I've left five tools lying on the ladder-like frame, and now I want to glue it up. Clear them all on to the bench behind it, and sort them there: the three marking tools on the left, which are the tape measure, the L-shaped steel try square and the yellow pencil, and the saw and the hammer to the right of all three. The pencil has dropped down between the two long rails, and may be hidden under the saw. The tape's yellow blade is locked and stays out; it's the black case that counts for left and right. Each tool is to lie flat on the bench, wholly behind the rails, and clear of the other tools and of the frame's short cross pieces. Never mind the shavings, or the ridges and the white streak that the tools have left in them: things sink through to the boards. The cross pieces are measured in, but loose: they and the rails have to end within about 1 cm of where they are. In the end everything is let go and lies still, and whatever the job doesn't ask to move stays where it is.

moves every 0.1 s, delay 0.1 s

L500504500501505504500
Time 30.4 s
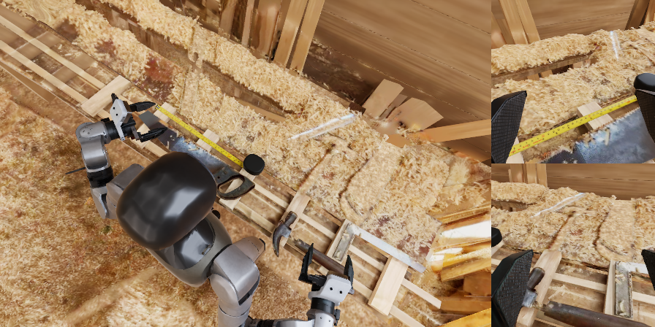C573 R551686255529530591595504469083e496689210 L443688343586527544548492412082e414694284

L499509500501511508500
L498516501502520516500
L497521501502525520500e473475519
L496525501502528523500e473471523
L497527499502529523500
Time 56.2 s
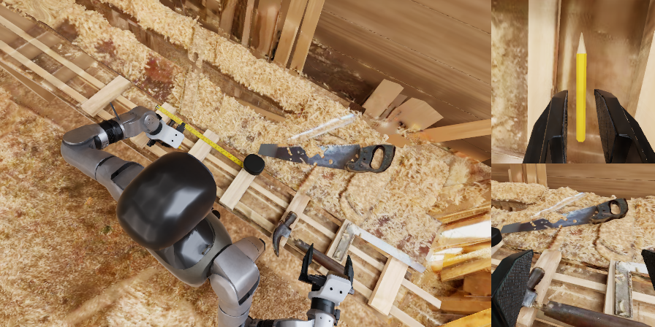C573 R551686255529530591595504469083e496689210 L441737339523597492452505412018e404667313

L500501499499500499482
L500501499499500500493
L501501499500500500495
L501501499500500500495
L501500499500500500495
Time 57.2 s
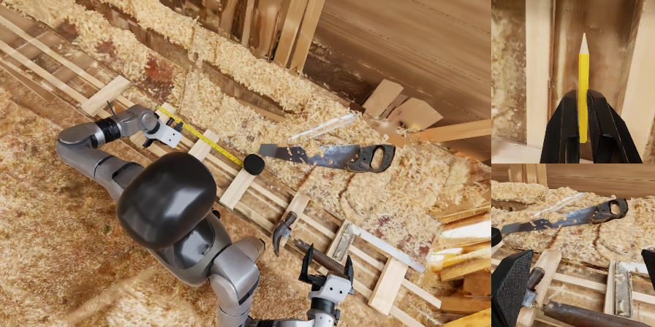C573 R551686255529530591595504469083e496689210 L439732339521597492451504413006e403663313

L506473501
L506483502
L505490503
L504496502
L502498500
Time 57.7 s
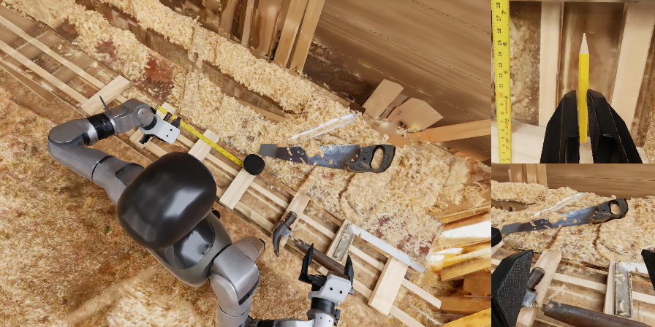C573 R551686255529530591595504469083e496689210 L440725339523597493451505413006e402658312

L502498500
L502498500
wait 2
L502492507500498498495
L502485515500496497495
L502480535502492495495
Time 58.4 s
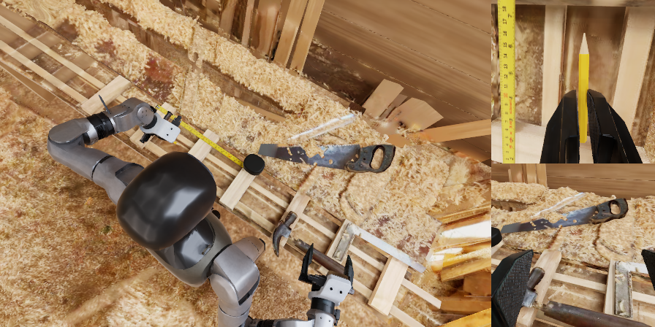C573 R551686255529530591595504469083e496689210 L441724340524597493452506412006e402658313

L503478551504488494495
L502487567507484497495
L497498572508481501495
L492515568509481507495
L485530560509482512495
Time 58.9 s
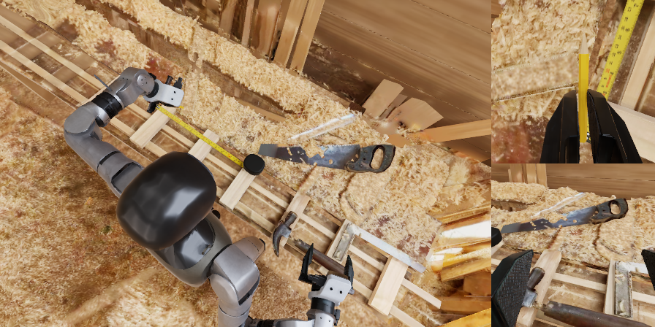C573 R551686255529530591595504469083e496689210 L447715367534593511470522407006e410661321

L483540544508486514495
L484543533507490513495
L487540518505494509495
L492534511503498506495
L493523505502500504495
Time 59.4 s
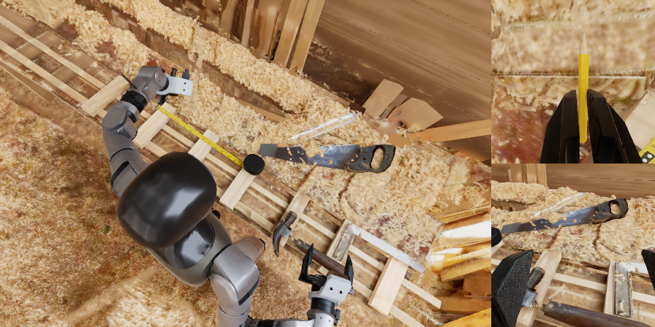C573 R551686255529530591595504469083e496689210 L444732383519595524484527405006e424674328

L497515503
L497506502
L501502502
L501499503
L502499502
